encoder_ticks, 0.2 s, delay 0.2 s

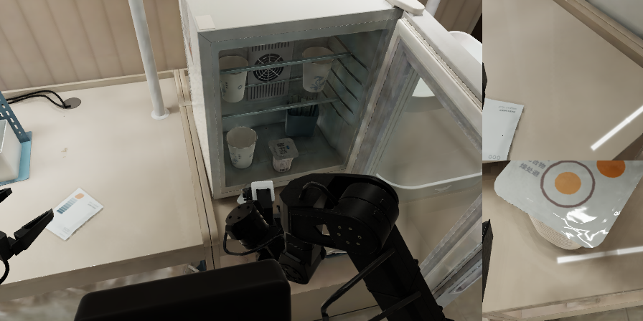R joints 41 133 -33 -55 -39 29, 381 -147 67, 86 -11 -50, -12 -99 1, 84. L joints 7 99 -18 -64 -44 9, 344 256 260, 78 -59 -20, -60 -80 0, 91. Camera -50 -19 731, 66 -14 -74, -20 -98 0
2519,3561,1671,1423,1602,2376,84,2129,3177,1846,1319,1550,2146,91

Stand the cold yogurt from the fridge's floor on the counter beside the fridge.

2467,3426,1684,1437,1617,2285,84,2129,3177,1846,1319,1550,2146,91
